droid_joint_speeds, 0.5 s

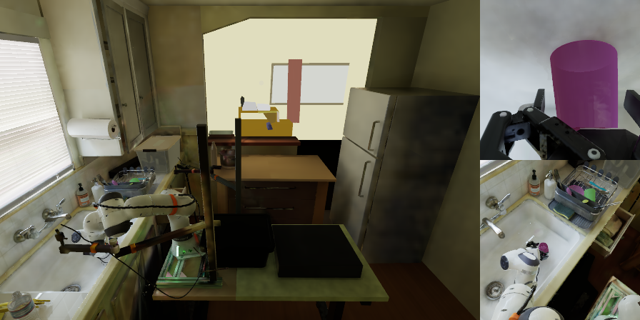R joints 52 70 -51 -115 6 151 107, 546 -160 46, -6 -74 -67, 100 -8 0, 84. Camera -379 1182 1177, 2 -93 -37, -100 -2 0

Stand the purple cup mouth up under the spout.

[0.00, 0.00, 0.00, 0.00, 0.00, 0.01, 0.00, 0.63]
